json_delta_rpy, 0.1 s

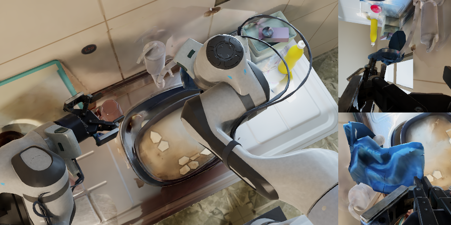R 483 -220 380, 21 -7 -98, -94 27 -22, 9. L 518 32 415, 28 -84 -47, 95 32 -1, 85. Camera 182 28 1303, 27 -13 -95, -44 -90 0

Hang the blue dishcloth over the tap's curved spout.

{"right": {"position": {"x": 0.4, "y": 0.4, "z": -5.9}, "rotation": {"roll": -0.6, "pitch": -1.2, "yaw": -0.2}, "grip": 0.00}, "left": {"grip": 0.96}}
